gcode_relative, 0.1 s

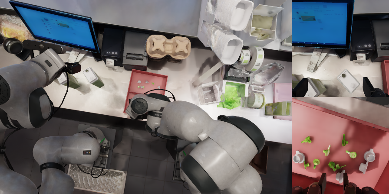R 281 58 30, 17 3 -99, -25 97 -1, 32. L 348 366 395, 46 2 -89, 0 -100 -3, 89. Camera 183 15 1104, 11 2 -99, 16 -99 0

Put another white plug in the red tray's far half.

T1 G91 G1 X0.0 Y0.0 Z0.0 A0.0 B0.0 C0.0 S31.1
T2 G91 G1 X0.0 Y0.0 Z0.0 A0.0 B0.0 C0.0 S89.0
